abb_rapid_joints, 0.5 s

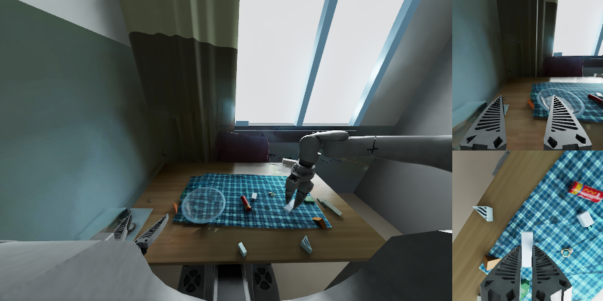R joints 2 -76 -102 -112 -6 -3 76, 193 -319 61, 0 0 -100, 82 57 0, 26. L joints 165 -6 -14 -148 -11 -8 -13, 58 291 165, 97 0 -24, 0 -100 0, 118. Base. Camera -243 25 586, 89 -3 -45, -3 -100 1
T_ROB_R: MoveAbsJ [1.8,-75.5,-102.1,-112.3,-6.4,-2.8,75.7], vmax, fine, tool0;
T_ROB_R: g_MoveTo 25.8;
T_ROB_L: MoveAbsJ [165.3,-6.1,-13.6,-148.5,-10.5,-8.4,-12.5], vmax, fine, tool0;
T_ROB_L: g_MoveTo 118.5;
Set_base [0.0,0.0,0.0];

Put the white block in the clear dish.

T_ROB_R: MoveAbsJ [2.6,-70.6,-101.5,-116.2,-4.5,-12.8,77.2], vmax, fine, tool0;
T_ROB_R: g_MoveTo 21.5;
Set_base [-0.3,-0.1,0.0];
